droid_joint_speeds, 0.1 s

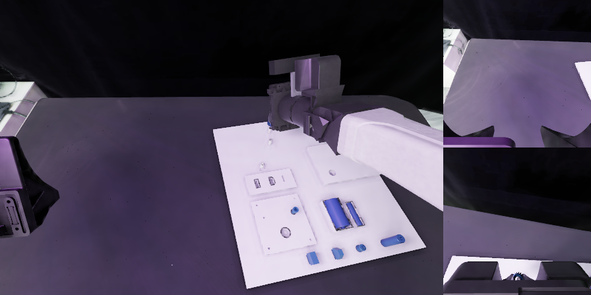R joints 9 123 92 -7 -1 0, 566 -161 68, 78 13 -61, 16 -99 0, 12. L joints 1 71 71 -42 -1 1, 332 256 214, 74 2 -68, 1 -100 -2, 73. Camera 215 6 491, 55 -5 -84, -8 -100 1

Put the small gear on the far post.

[0.01, 0.00, 0.00, 0.02, -0.01, -0.01, 1.00, 0.00, 0.00, 0.00, 0.00, 0.00, 0.00, 0.00]
